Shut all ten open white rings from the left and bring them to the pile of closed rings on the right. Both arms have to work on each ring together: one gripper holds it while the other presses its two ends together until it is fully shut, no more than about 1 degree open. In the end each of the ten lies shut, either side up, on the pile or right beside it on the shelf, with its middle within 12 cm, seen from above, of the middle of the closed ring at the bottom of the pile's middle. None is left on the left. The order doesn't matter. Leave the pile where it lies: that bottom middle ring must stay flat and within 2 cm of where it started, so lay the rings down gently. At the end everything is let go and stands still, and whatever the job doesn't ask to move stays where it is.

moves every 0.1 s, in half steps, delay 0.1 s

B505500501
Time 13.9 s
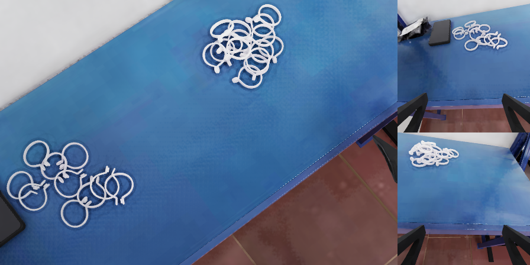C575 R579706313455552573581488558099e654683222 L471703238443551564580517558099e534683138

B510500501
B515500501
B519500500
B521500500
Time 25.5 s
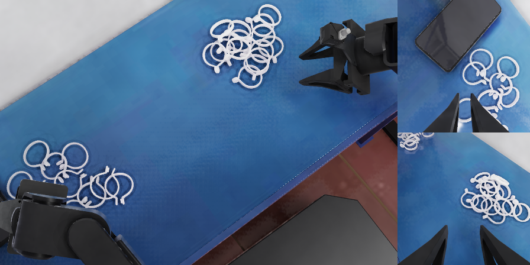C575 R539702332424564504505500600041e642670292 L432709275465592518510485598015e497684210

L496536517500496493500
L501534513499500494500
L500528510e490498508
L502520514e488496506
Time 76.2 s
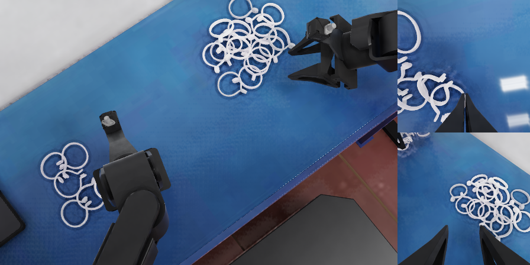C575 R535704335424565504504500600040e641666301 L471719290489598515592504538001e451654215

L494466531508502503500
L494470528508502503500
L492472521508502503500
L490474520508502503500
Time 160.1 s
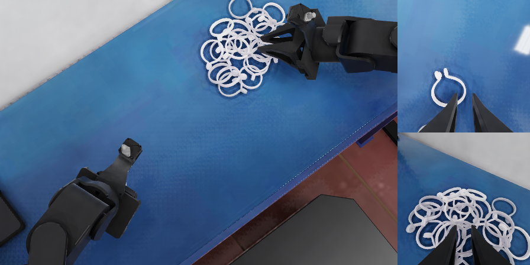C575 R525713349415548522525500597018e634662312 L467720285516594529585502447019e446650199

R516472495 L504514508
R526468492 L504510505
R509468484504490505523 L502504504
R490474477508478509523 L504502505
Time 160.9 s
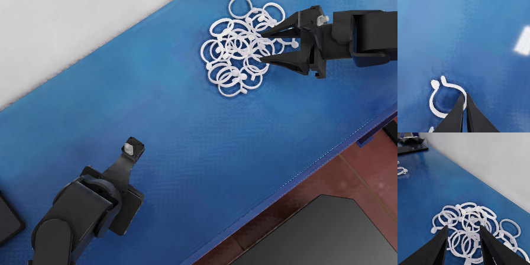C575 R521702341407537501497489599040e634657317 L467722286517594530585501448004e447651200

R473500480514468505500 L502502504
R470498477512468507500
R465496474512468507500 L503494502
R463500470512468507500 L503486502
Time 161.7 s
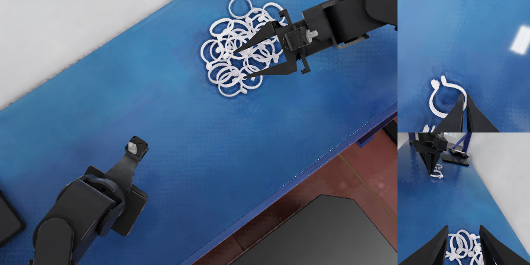C575 R511698331411529464455466582040e620652329 L470718286514595528584504445004e447651200

R453496460510464510500 L536434539520522527498
R451496461511466508500 L549438549521524528498
R453496460511466508500 L566448552520526527498
R454498458511466508500 L575448556519528524498
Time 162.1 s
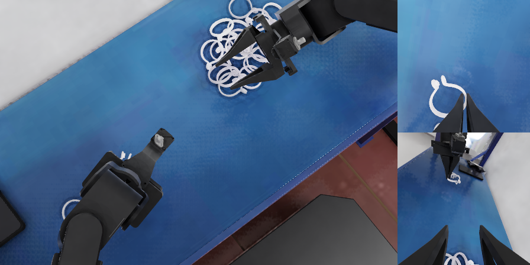C575 R506697326419527448441456568040e611649333 L475712292499594535574524438004e447652203

R464502471506478505500 L551458538515520514498
R465502474503486502500 L536462532515516514498
R469504472503486502500 L527468528513514520498
R466504469505486504500 L539466531512514514498
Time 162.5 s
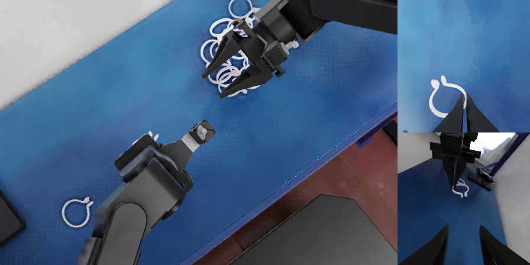C575 R502697322426528439434452557040e603648335 L483708298491591541563537432003e450654209

R466500472504490505500 L537466530513514510498
R475502476500494503500 L523470522510510510498
R482506481 L514474518508508509498
R479506482 L520472520510508507498
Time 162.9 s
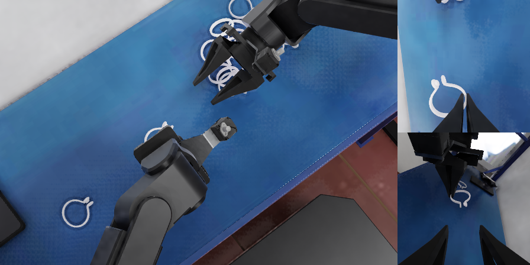C575 R500696320427528437433450555040e600648335 L487707300488589544557542430003e451655213

R478506479 L520472520510508507498
R478506479 L518472519510508507498
R480504480 L517474518508508506498
R480506480 L517472518508508506498
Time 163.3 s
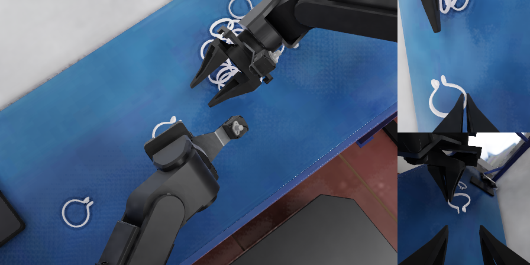C575 R498697319428528437433450555040e599648335 L489706302486587547553546429003e452656215

R482504481 L511474516508506506498
R483504482 L507476510506506502498
R486506485 L502478507504504501498
R486506485 L501478508506502502498e500502497
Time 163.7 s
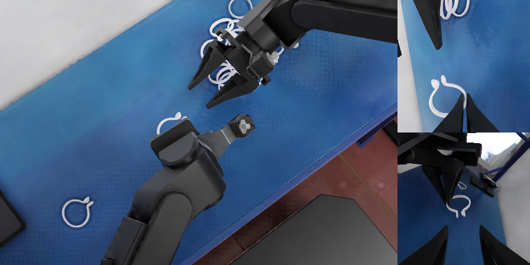C575 R497697318428527436433450555040e598648334 L490705303485587548551548429003e453656216

R490502487 L501480508506502502498e500502497
R495500494 L505480506506502499498
L502484504
L499492502
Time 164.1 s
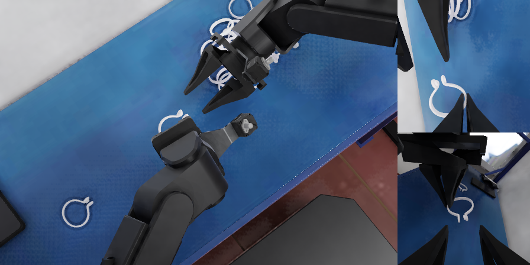C575 R496697317428527436433450555040e597649334 L491703304485585550550550429003e453656216

L497496500
hold
hold
hold
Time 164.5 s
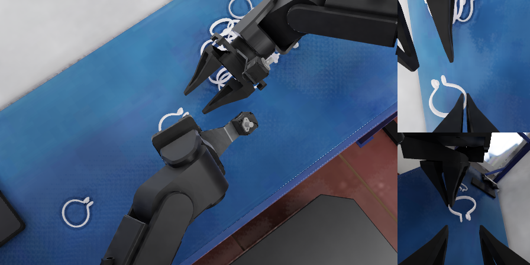C575 R496697317428527436433450554040e597648334 L491703304486585550550550429003e453656216

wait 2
R494504491506492502500
R489506484512486504500
R486502482509488504500
R486502482503494502500
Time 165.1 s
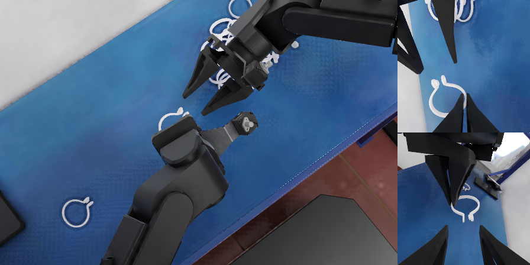C575 R495698315432530434430445547040e595648334 L491703304486585550550550429003e453656216

R491506486
R491508486
R491508488
R494510488
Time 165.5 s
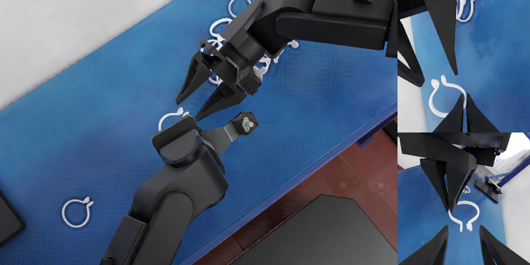C575 R492698313432530433430445546040e593648334 L491703304486585550550550429003e453656216

R496510489
R497508490
R498506493
R501506496498500499460
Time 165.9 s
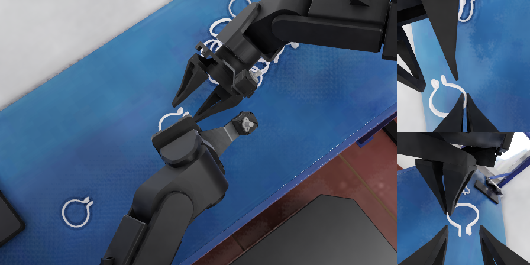C575 R492698312432530433430445546040e592648334 L491703304486585550550550429003e453656216

R501508496498500499460
R502506494498500499475
R500504497498500499495
R501504498
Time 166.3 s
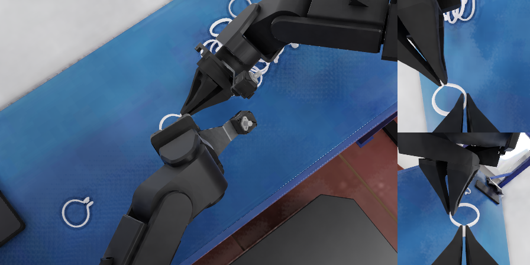C575 R492699312432530433430445546003e592649334 L491703304485585550550550430003e453656216

hold
hold
R501504498
R500504497
R500504497
hold
R501504498
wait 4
L500500500500500500517
L500500500500500500517
R499504502 L501496498500500500514
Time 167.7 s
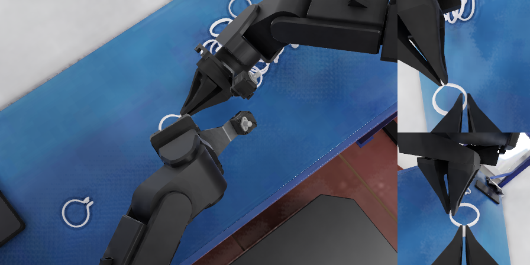C575 R492700312432530433430446547003e591649333 L491702304485585550550550430017e453656216

R495500506 L504492495
R492502507 L506488492
R491504508 L508486493
R510502530502502501498 L481490476
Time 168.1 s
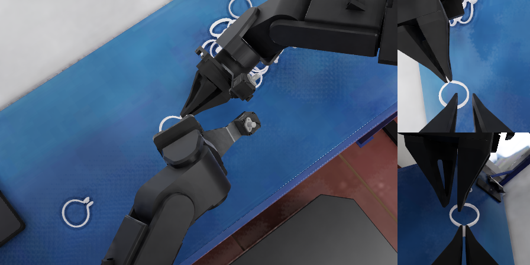C575 R491702312432530433430447547003e591650333 L493700303487585551550550429019e451655214

R528498553500504500498 L454494458
R526498552 L447500461
R531500563499518494498 L445508464492488497500
R530496557494528491498 L451514466489484484500
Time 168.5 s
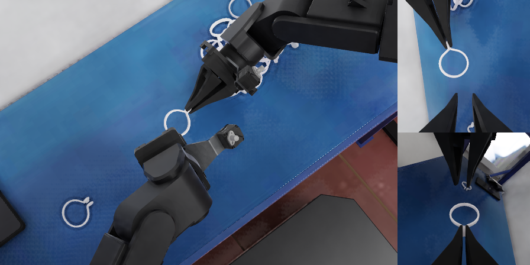C575 R494703318428530437432450553003e594650333 L485699297488586549553547430019e448652208

R530492547494524495498 L446512469490484490500
R535494541492522497498 L422518464488478493500
R531490543491526496498 L425524464484476485500
R527486538492520497498 L427526468486478489500
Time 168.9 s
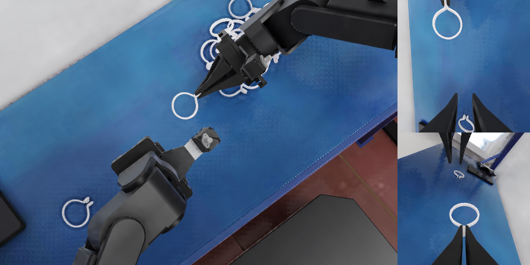C575 R498704324420529447440457567003e601651332 L476700292493590542565536433019e445649202

R532488541492522497498 L418526466486476492500
R530486547491528496498 L421526466484476485500
R529488539494522498498 L426526469484478491500
R533490540494522495498 L414526468485476494500
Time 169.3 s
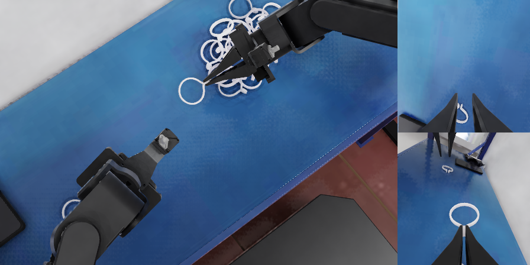C575 R502705329415530457449464578003e607653330 L467703288497594535575525438019e443646198

R529486544492528494498 L420524467485476486500
R529484539495522496498 L420520470486478492500
R533488540495522496498 L410520470486474492500e493490482
R531486546492526497498 L416518472485474486500e494490488
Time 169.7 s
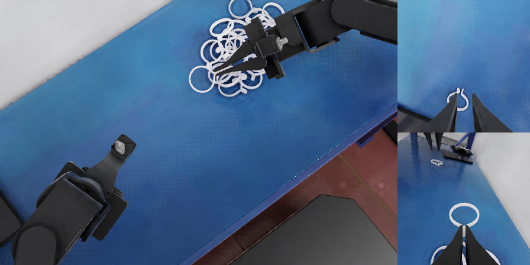C575 R506706334410532470461473588003e614655327 L458706283504596527583512445019e442644195

R530484540494522498498 L419520475487476490500
R535490544494524495498 L418528469484476491500
R536486549492530494498 L416528472485474486500
R529484539497520498498 L427520481489480494500
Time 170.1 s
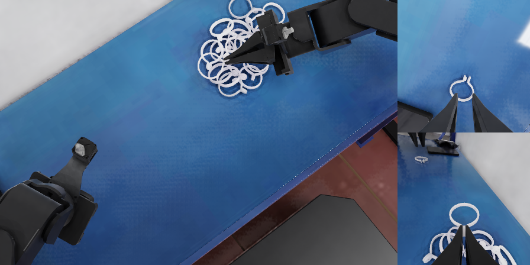C575 R511707340408535486478482596003e620658323 L446711278511597520590498457019e441642195

R531484538497520498498e535506484 L454530491494486501500
R531486548492530494498 L482538501499494502500
R535484551488536496498 L488542499494496501500
R535490544489534494498 L499540502
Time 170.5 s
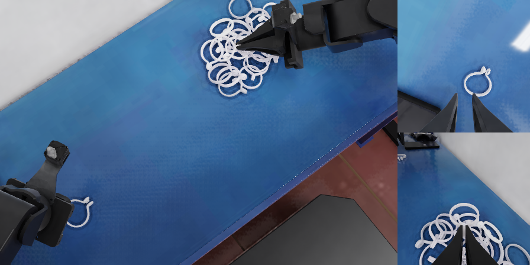C575 R516709347409541502499492600003e625661318 L442715279510598520592499461019e441643196

R537486548489534494498 L500528500
R536484549489534494498 L498520493
R538486553494528495498 L495512494
R534486548497520498498 L496512495
